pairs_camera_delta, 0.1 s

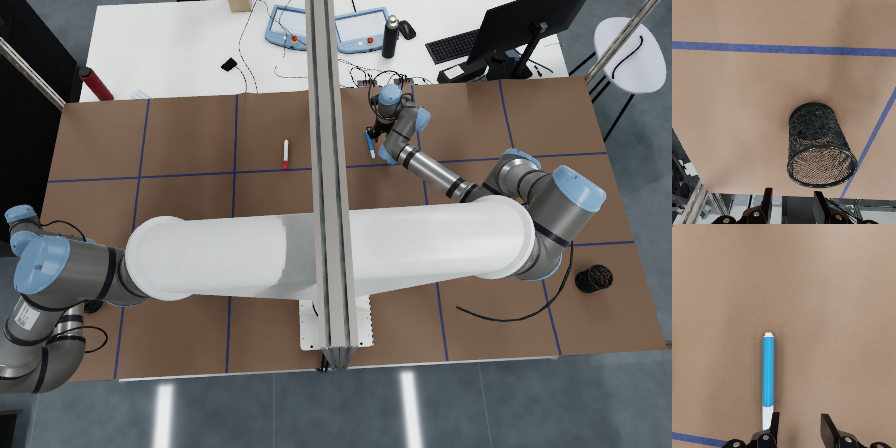R 188 -353 1766, 0 32 95, 98 -17 6, 44. L -967 225 1488, 3 84 55, 100 -5 1, 44. Camera 1615, -1 -35 -94

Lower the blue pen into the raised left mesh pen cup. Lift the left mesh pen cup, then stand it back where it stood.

R: position x=-47 y=-13 z=+14 rotation rx=+0.8 ry=-0.4 rz=-1.4 grip=+1 | L: position x=-1 y=+0 z=+0 rotation rx=+0.0 ry=+0.0 rz=-0.1 grip=-1
